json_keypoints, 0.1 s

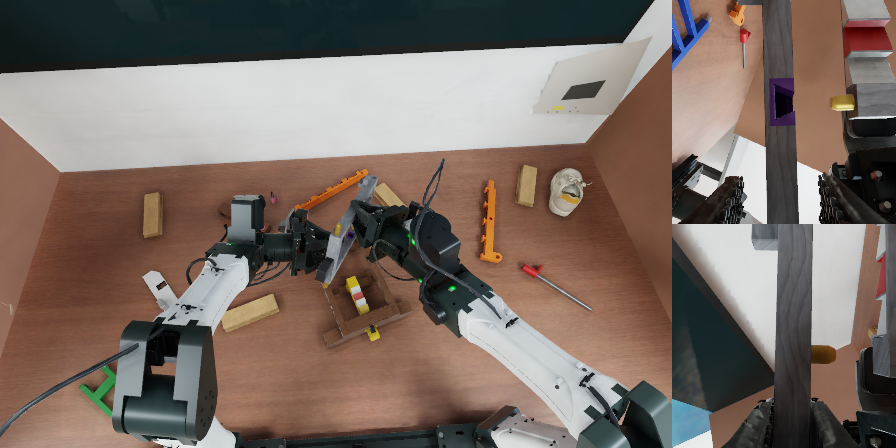R 402 -16 288, 79 57 -21, -38 20 -90, 14. L 365 28 208, 3 -98 -20, 38 -17 91, 37. Camera 57 43 865, 48 -3 -88, -7 -100 -1
{"right": {"points": [307.4, -84.7, 313.8, 409.0, -19.3, 303.9, 395.9, -12.5, 273.0]}, "left": {"points": [361.8, 145.1, 231.6, 376.0, 22.7, 233.6, 354.6, 32.5, 182.0]}}

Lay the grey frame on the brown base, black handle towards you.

{"right": {"points": [307.4, -84.7, 313.8, 406.3, -17.9, 297.5, 398.6, -13.9, 279.4]}, "left": {"points": [368.5, 133.1, 229.7, 381.8, 10.5, 229.9, 359.9, 21.4, 178.1]}}
